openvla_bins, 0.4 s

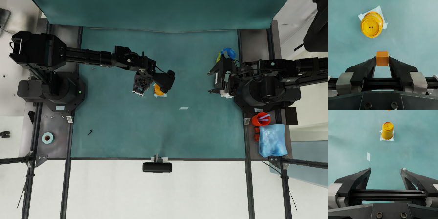R 194 -111 803, -65 12 75, 1 -98 18, 66. L -83 -119 865, -5 19 98, -37 91 -19, 24. Camera 941, 0 -18 -98

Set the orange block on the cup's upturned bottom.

128 128 128 128 128 128 254 151 131 134 130 128 129 45
